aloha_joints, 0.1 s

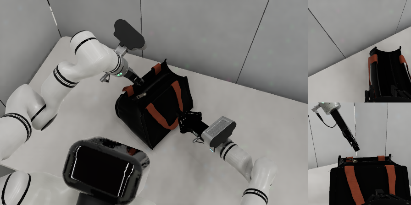R joints 24 123 -69 -48 -91 -66 74, 438 -34 127, 48 83 -27, 86 -50 0, 0. L joints -55 -109 86 93 156 105 -188, 470 130 219, 48 -9 -87, -43 -89 -14, 45. Camera -48 -120 1012, 48 17 -86, 33 -94 0
[-0.954, -1.906, 1.495, 1.621, 2.721, 1.830, -3.277, 0.72, 0.413, 2.150, -1.207, -0.845, -1.584, -1.153, 1.292, 0.00]

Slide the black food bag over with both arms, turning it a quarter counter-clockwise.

[-0.954, -1.907, 1.495, 1.621, 2.721, 1.830, -3.277, 0.71, 0.410, 2.149, -1.205, -0.846, -1.584, -1.150, 1.293, 0.00]
